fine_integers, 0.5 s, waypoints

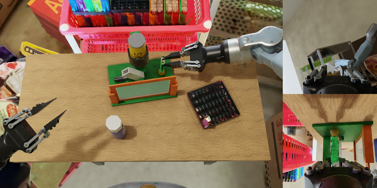R 515 -72 608, 1 96 -29, -100 1 -1, 20. L 311 178 809, 54 -82 22, -72 -58 -38, 33. Camera 136 -29 1364, 34 4 -94, -1 -100 -4
51463,-7169,60836,-14201,14251,10441,2047,31066,17796,80859,13259,-11091,20604,3277

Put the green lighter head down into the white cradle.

50917,-7493,64313,-14339,14560,10382,0,31601,18807,80323,13844,-10475,20746,3360
